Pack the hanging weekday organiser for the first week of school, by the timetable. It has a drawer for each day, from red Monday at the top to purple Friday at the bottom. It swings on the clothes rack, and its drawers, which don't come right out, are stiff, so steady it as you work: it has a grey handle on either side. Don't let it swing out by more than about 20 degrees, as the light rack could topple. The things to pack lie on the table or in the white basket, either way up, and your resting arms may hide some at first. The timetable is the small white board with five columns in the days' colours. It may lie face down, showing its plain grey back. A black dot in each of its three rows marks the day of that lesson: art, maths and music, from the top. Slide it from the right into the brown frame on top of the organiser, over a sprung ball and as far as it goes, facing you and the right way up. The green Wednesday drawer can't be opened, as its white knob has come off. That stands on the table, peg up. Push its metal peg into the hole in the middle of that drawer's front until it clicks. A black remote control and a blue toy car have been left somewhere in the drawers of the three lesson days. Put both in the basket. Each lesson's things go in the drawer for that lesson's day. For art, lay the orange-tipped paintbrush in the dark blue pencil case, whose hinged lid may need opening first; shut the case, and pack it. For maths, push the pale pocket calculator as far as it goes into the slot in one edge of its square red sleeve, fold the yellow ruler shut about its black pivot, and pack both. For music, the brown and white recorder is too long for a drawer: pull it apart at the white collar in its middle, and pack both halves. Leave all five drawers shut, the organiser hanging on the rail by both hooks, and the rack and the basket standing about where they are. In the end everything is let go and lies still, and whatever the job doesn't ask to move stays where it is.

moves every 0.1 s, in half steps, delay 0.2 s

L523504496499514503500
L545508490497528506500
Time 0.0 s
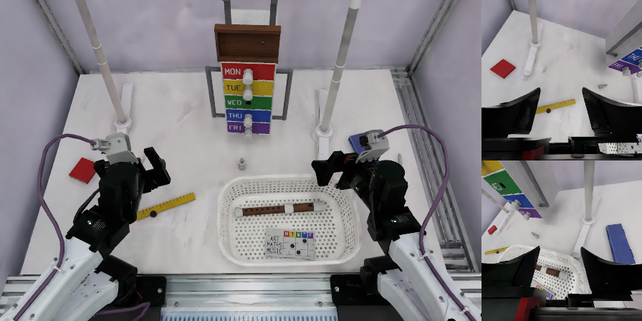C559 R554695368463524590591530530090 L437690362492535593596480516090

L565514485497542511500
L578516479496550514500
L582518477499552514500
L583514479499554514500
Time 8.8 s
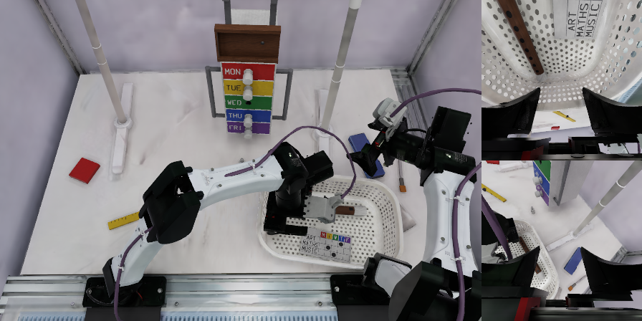C559 R567676370431537563559478578090 L521721338511599494481496402091

L457480533512484493500
L445468528512482493500
L435470524510478497500
L433470521508478498500
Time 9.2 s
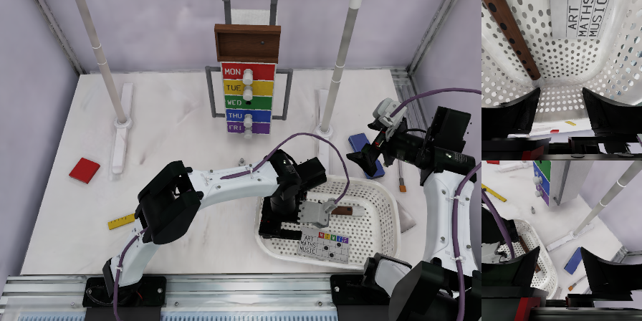C559 R567676370431537562559479578090 L517726338512599494481497402090

L431470517509476499500
L432472515509476499500
L432472515509474499500
L431474513509474499500
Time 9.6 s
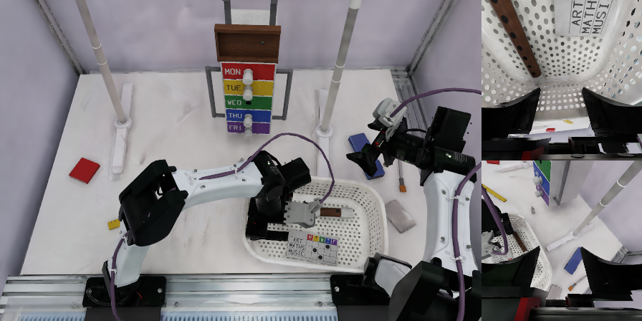C559 R567676370431537562559479578090 L509725336512599494485496401090

L431476513509474499500
L447476517509476499500
L450476518509478499500
L456478519511478498500
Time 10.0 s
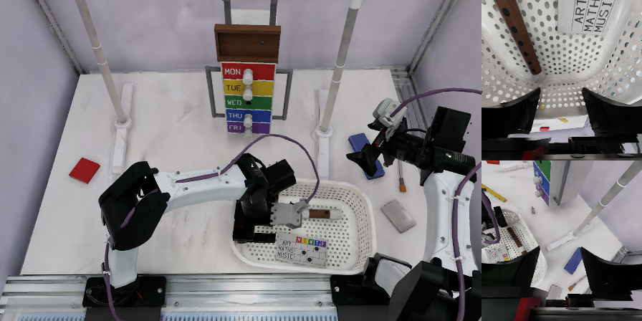C559 R567676370431537562559479578090 L500725334512599495490496401090

L452480517509478499500
L457478518509480499500
L462480518507480500500
L462482518508480502500
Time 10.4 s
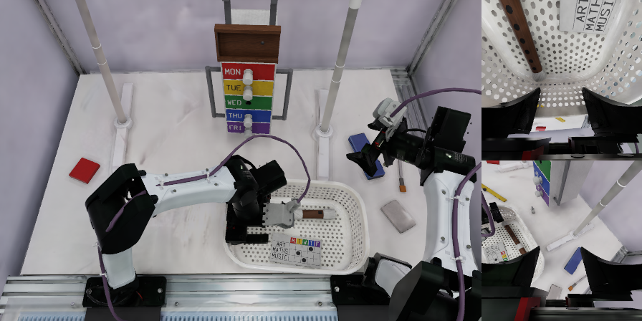C559 R567676370431537562559479578090 L496724334513599496493497400090

L461482516508480502500
L461482516508480502500
L461482516508480502500
L462482518508480502500
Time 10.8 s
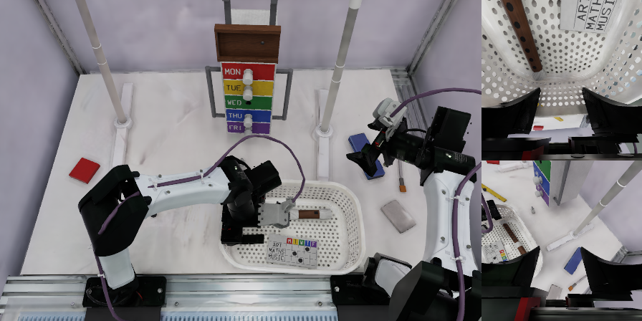C559 R567676370431537562559479578090 L493724333513599496495497400090

L467482519508482502500
L473482521508482502500
L475484521508484502500
L475484521508484502500
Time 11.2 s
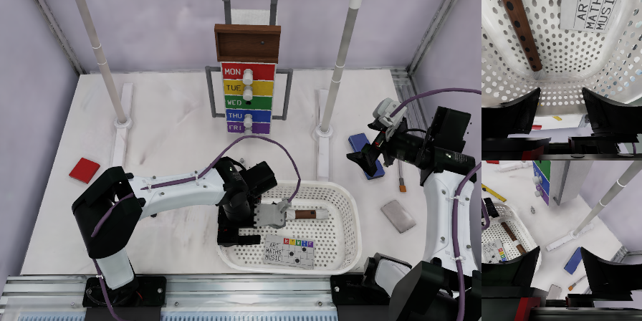C559 R567676370431537563559479578090 L491724332513599496496497400090

L475484521508484502500
L475484521508484502500
L479484519507484500500
L486488515505488501500
L492496507502494503500
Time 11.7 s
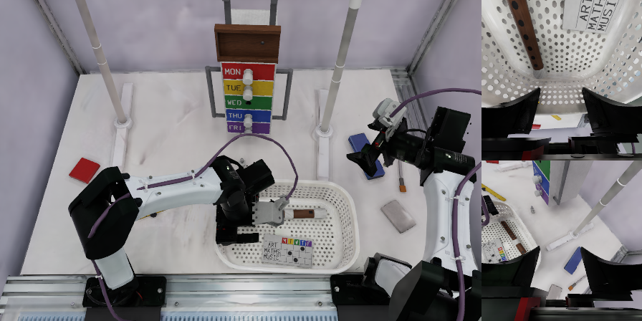C559 R567676370431537563559479578090 L490723334514599498500498400090

hold
hold
hold
L503502498
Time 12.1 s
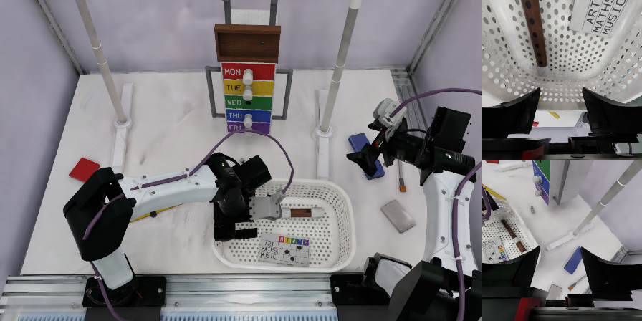C559 R567676370431537563559479578090 L489722335513599501504501400090

L503502498
L504502500
L504502500
L504502500
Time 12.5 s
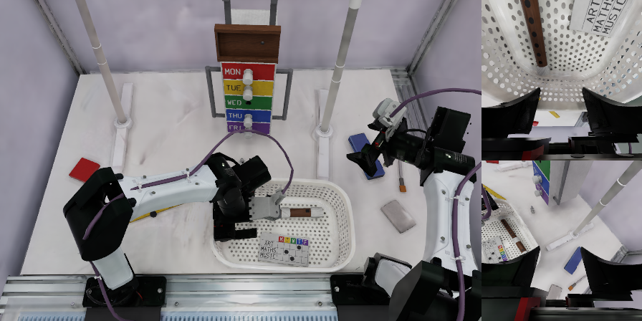C559 R567676370431537563559479578090 L488722335513599501504501400090

L505502501
L505500501
L505498501
L505498501
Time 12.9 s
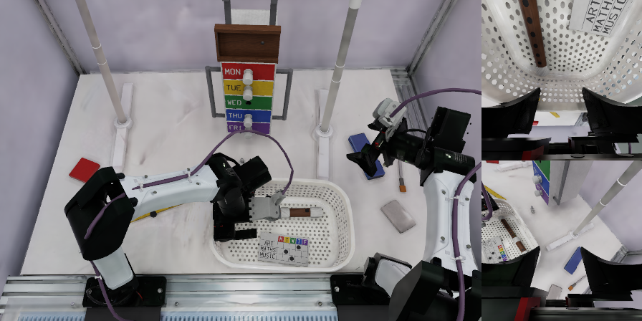C559 R567676370431537563559479578090 L488722335512599501504500400090

L505496501
R501512495490514499460 L511492498
R501526490480528498460 L516486495
R495534480472540496460 L520480495
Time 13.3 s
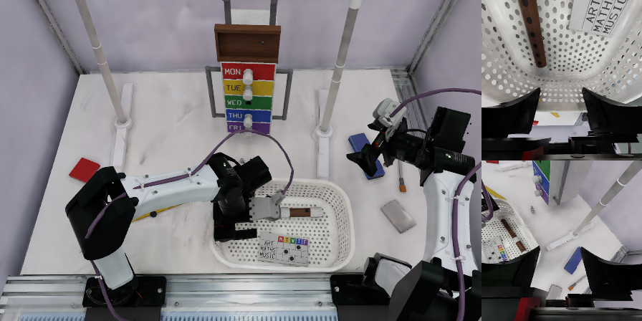C559 R567677370432537563560479577084 L488722335511599500504500400090

R488536475467546496469 L522476494498500501500
R491534477469548495473 L517466490
R498534480469550495486 L512456488
R503536482469552495500 L513444487498500501500
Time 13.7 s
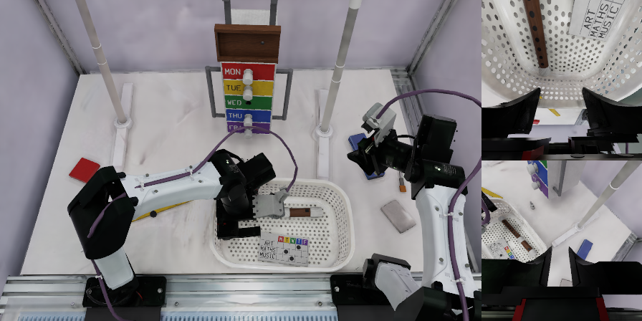C559 R564681366441546566569486571028 L491719336512599501504500400090

R503538482467552496500 L519434489498502497500
R502540476467552496500 L530440492499504482500
R501542474466552494500 L534450494498504469500
R502542471466550494500 L532468488496508458500
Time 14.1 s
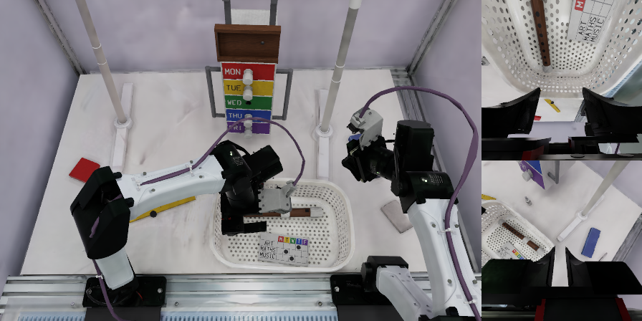C559 R561686362455557569581493559020 L494710336514599501503501400090

R503540473468550493500 L536468490498510445500
R504540472468552493500 L534474491500512442500
R502540471468552493500 L534480494500512442500
R500538472468550493500 L539484496500514442500
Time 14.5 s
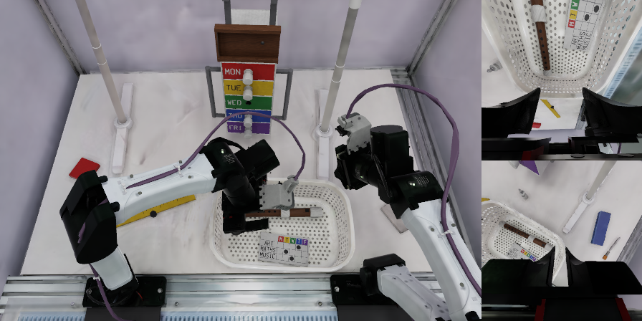C559 R557691357467568566589499545020 L497706334528596499502499400090

R501532474472550491500 L544484495501514439500
R497526476472550491500 L539482496502514441500
R494520478474550492500 L537480497503514442500
R491514484480546493500 L535480496503512447500
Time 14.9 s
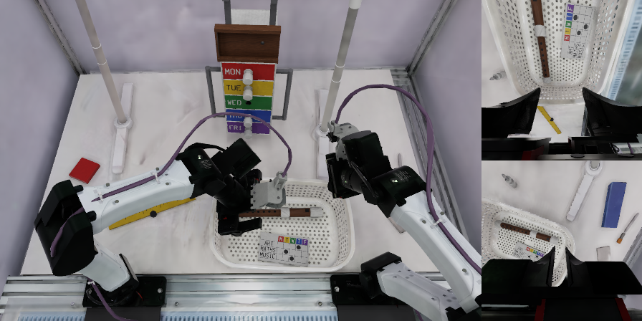C559 R555698352479578559595503530020 L499706333545589497499498400090

R489514490484542496500 L532482495504512451500
R493518500491532496500 L529484494502512457500
R493522509496524498500 L527482495503512459500
R498528513502516496500 L526480496504510463500
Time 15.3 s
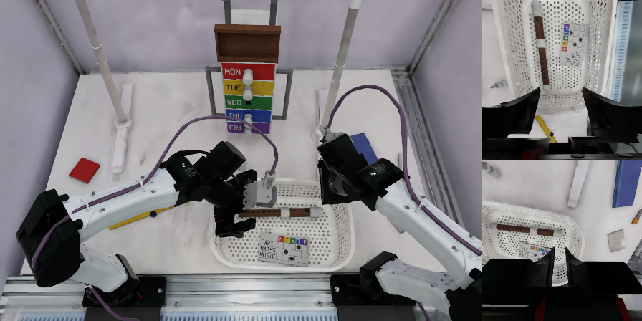C559 R551705347492588548599503511020 L501706333562578495496497400090

R502538515504510495500 L523480496505510465500
R506552510503506494500 L521480497505510469500
R507554512503504494500 L519480496504508472500
R507550517504504495500 L517482497504508475500
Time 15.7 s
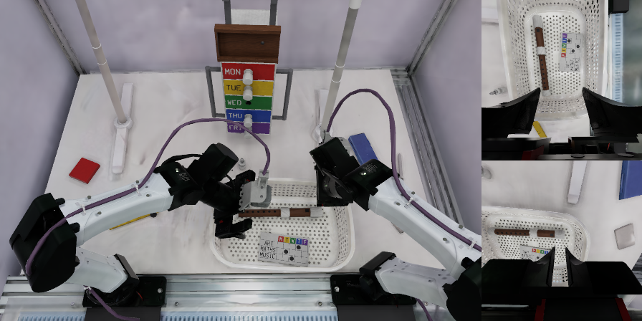C559 R550709347495589546600503504020 L502706332569572494494497400090

R508544521506504494500 L514482496505506476500
R509532527507504496500 L512482497504506479500
R512524532507502496500 L510484497503506482500
R517512536507502496500 L510484497504506484500
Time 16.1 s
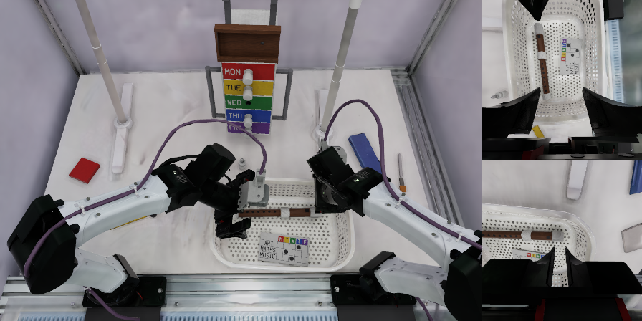C559 R551718346496590544600502504020 L503706332574567493492498400090

R517506536506500494500 L509486495504504486500
R515504533503496494500 L507488496503504489500
R513502530501496495500 L506488499502502492500
R512500528502494496500 L504494500
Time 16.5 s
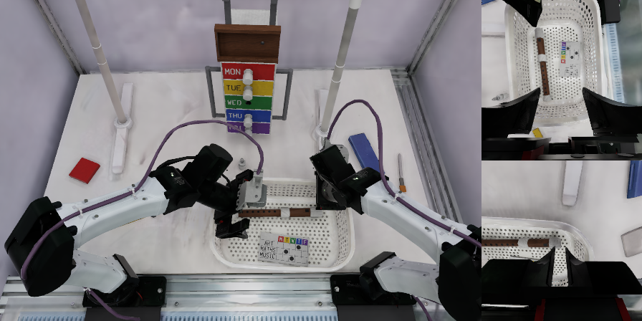C559 R553720350498589546600502500020 L504705332577564492491499400090

R508494530502494496500
R505492527503494498500 L497504499
R503492528503494498500 L497504499
R502488531503494498500
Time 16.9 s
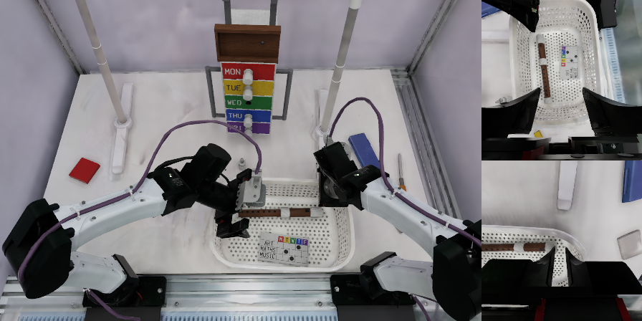C559 R555722352499589545600501500020 L505703332579561492490500401090

R503486533504494500500
R499486531504494500500
R498482529506494499500
R497482527508496498500
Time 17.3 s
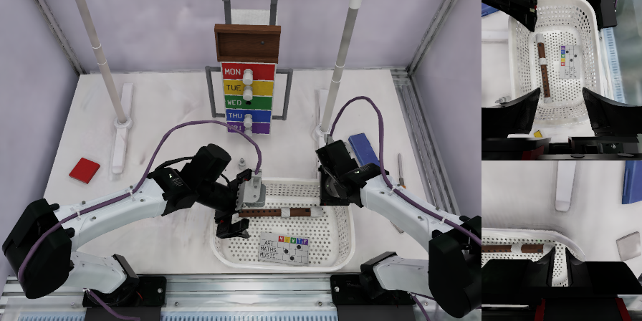C559 R556723353499590544600501500020 L505704332579561492490500401090

R497482527508496498500
R497482527508496498500
R497482527508496498500
R498482524506498499500
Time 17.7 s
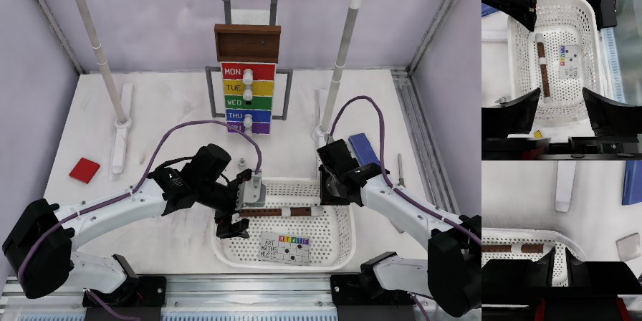C559 R556723353499590544600501501020 L505704332579561492490500401090

R500486519
R502492511
R504500502
R503502498
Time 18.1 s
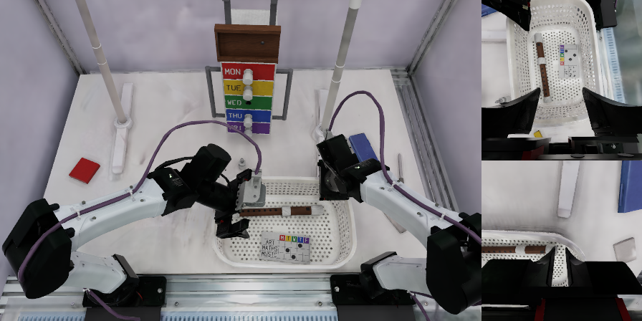C559 R555721357498589546600501503020 L505704332579561492490500401090

hold
R503502498
R503502498
hold
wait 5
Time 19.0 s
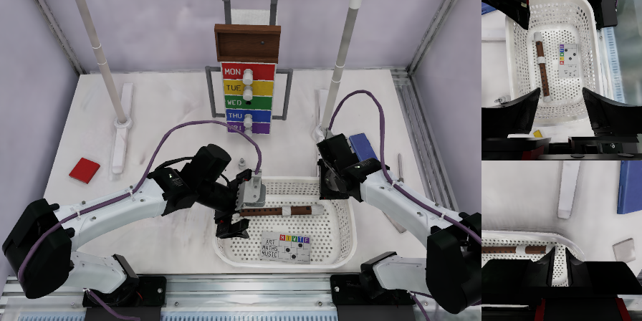C559 R555720357498589546600501503020 L505704332579561492490500400090

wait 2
R504502502
R509502507
R509502507
R509502511
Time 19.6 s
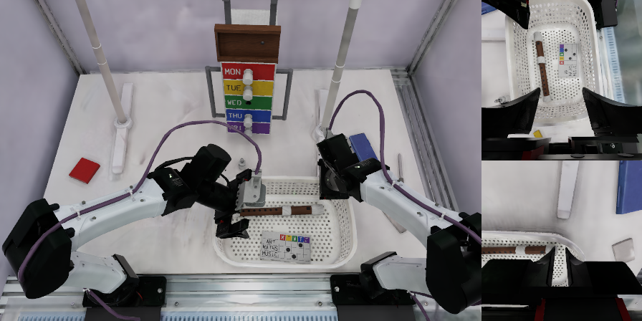C559 R556720357499588547600500502020 L505704332579561492490500400090

R507500512
R504500511
R502496511
R495494508501494502500
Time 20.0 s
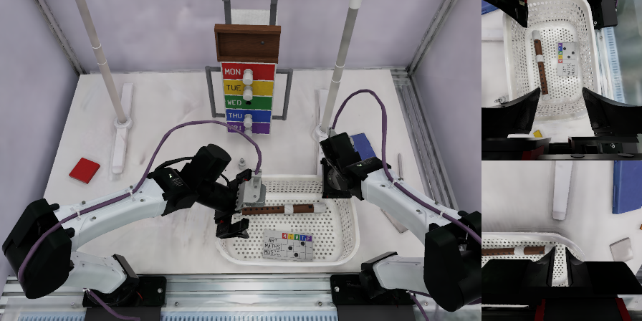C559 R558721358501589546600499500020 L505704332579561492490500400090

R492494507502494503500
R491494508502494503500
R490494506502494503500
R491494505502494503500
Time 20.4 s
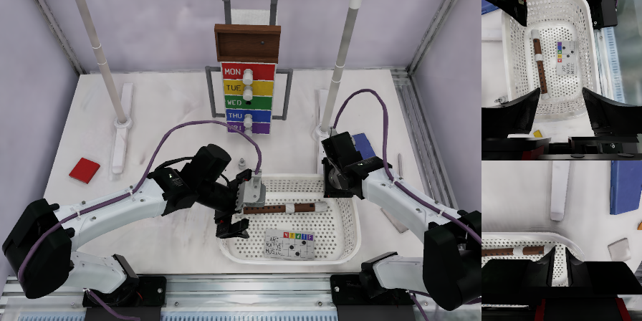C559 R559721358501589546600499500020 L505704332579561492490500400090

R491496505
R491496505
R493496504
R494498501
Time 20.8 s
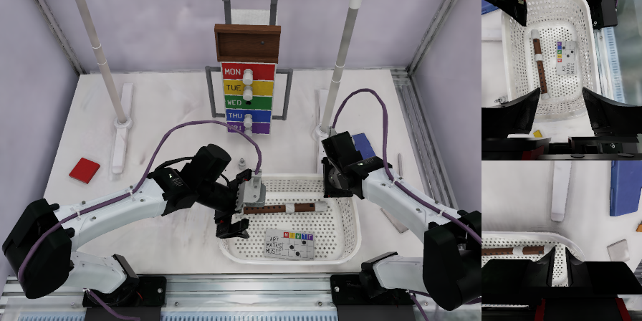C559 R559721359500589547600499502020 L505704332579561492490500400090

hold
R498502497
R500502496
R500502496
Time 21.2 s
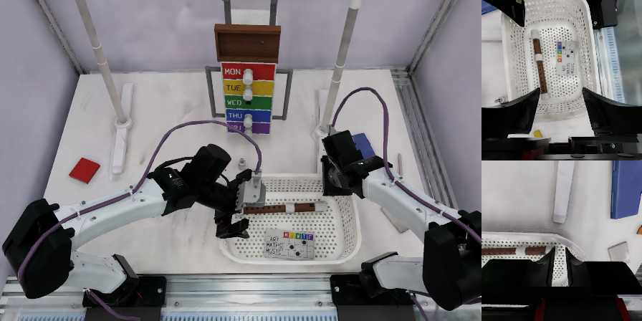C559 R558720360499588547600500503020 L505704332579561492490500400090

R500502496
R501502497
R501502497
R501502497
R501502497
R501502497
R497498488497502499500 L525516504504502500500
R494494478 L549534508506504499500
R495494480 L548534511506504499500
R496490477496502498500 L556552504504504502500
R497484476 L558554500504504502500
R498482478 L558550496504506502500
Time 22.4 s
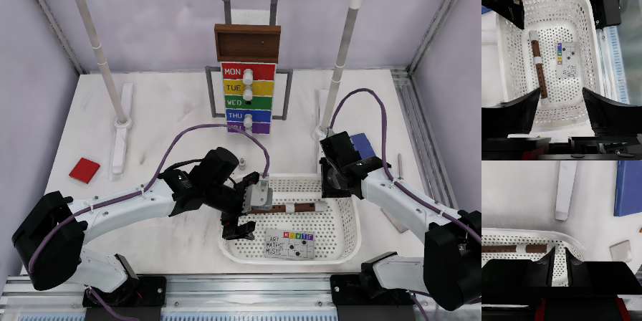C559 R557721358498589546600500504020 L508707332578562491489500401090

R504460479501504497500 L552554493
R509442481500504496500 L545548494503502501500
R511418484502500496500 L539538496
R511406484506494494500 L532540491
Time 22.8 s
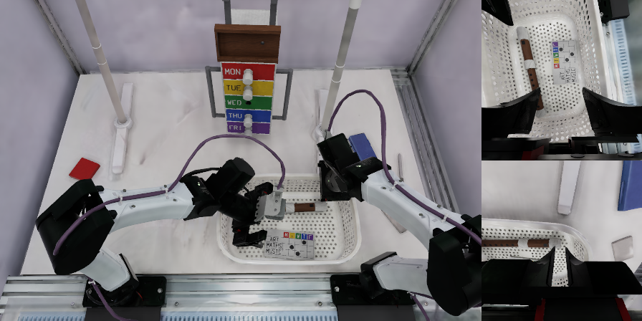C559 R556719355497590544600500505020 L515717330575565488485499401090

R513418478512480493500 L523536491
R514434476514468489500 L519530493502500499500
R515456470516458488540 L517524497
R512464472517452485540 L513520499
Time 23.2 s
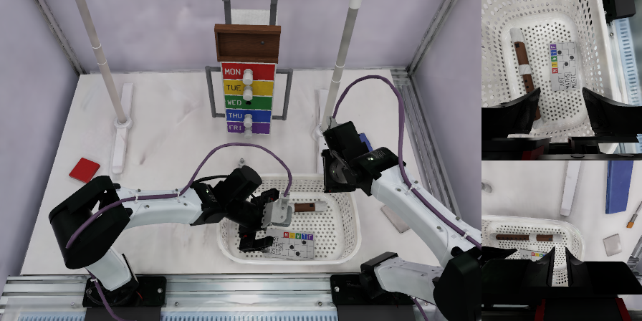C559 R555705355495587549600501508020 L518722328575565488485500401090

R509470476518450487540 L511516498
R508478474516450488531 L510516497
R507484473515450486526 L508516498
R508492470513450487514 L508516498
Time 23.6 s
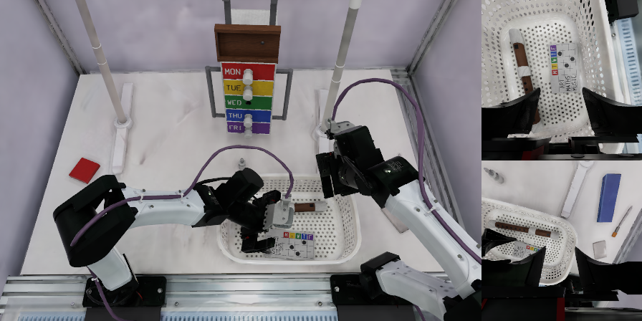C559 R556698353488582556596496528069 L519723328576565489485500401090

R507498468512450486500 L505516497
R507500468512448486500 L505514497
R507500468511450487500 L503512498
R505500469511450487500 L502508499
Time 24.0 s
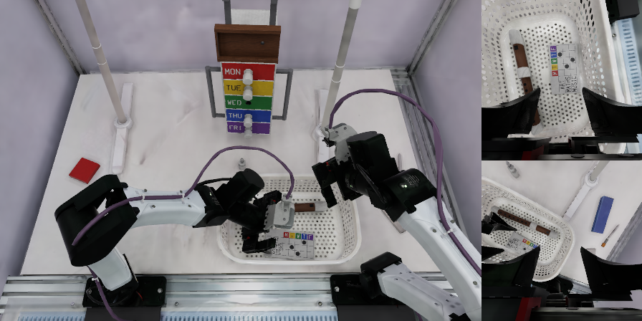C559 R557692350477576561587488547089 L520723328576565489485501401090

R502500468511448487500
R500500468512446486500
R500498468512446488500
R498498469513446490500
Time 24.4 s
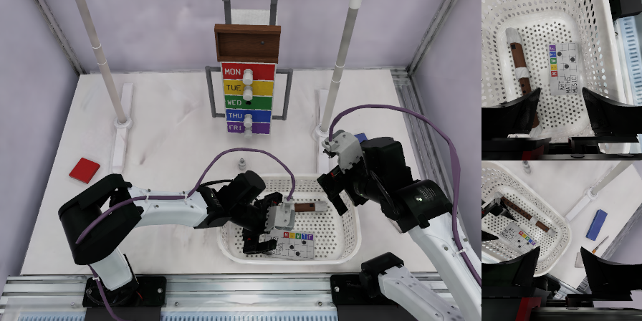C559 R558689347468572561575480563089 L520725328575565489485501401090

R496494470513444490500
R491490468516442491500
R488486468517442493500
R489478469518444494500
